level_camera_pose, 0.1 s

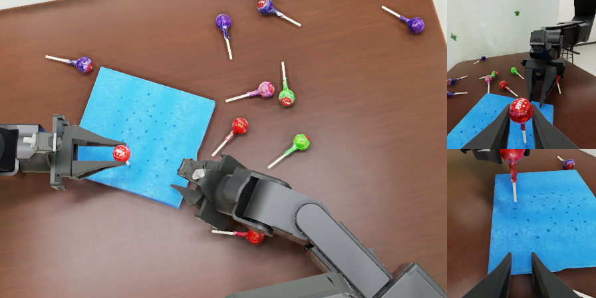R -65 1025 201, -76 56 33, 39 -1 92, 23. L -154 955 226, 100 8 0, 0 8 -100, 24. Camera 1055, 0 97 24, 100 0 0
R484756300424556533539499592023 L461739307600508500500508400024

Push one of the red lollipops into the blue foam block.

R484756301425558532539499592024 L461741307600508501500509400000
